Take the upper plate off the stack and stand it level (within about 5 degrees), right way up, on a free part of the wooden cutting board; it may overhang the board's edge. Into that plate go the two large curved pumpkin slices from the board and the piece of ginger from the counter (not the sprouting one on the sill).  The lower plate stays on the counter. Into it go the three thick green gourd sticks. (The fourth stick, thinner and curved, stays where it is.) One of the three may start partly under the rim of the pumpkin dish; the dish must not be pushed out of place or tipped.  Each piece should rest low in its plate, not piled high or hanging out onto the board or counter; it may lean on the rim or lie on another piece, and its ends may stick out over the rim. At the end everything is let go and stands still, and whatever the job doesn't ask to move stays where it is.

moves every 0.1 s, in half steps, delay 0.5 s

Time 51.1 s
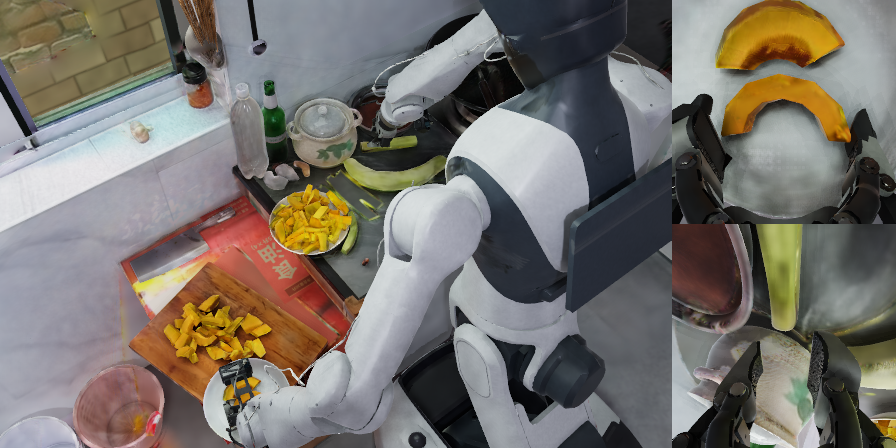C554 R526817556477591535512539409037e588697520 L449859386476586546592505539095e504737344

L497498508
L498498504
hold
hold
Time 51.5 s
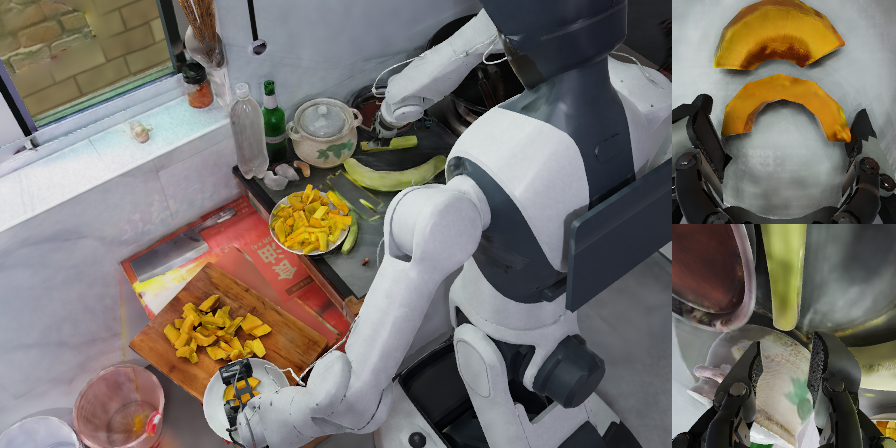C554 R526817556476590536513539409037e587696519 L449859386476586546592505539095e504738344

hold
hold
L500500500500502500514
L500500500500502500512
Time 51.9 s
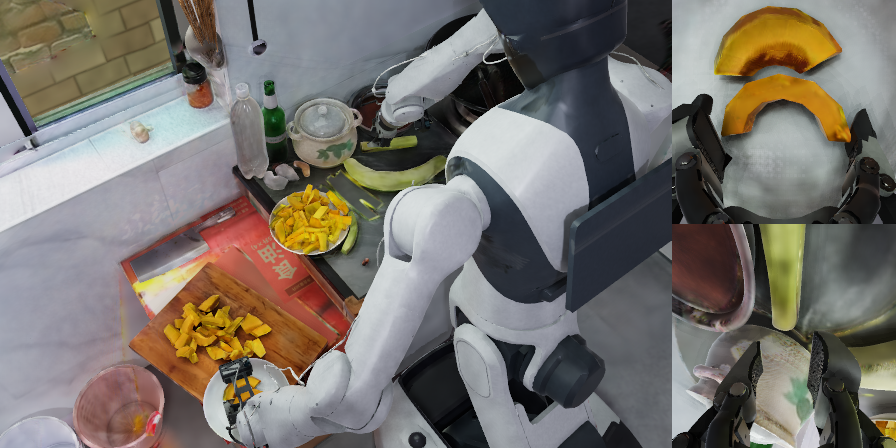C554 R526817556477590536513539409037e587696519 L449859387476585547592505538095e504738344

L500500500500500498509
hold
hold
hold
hold
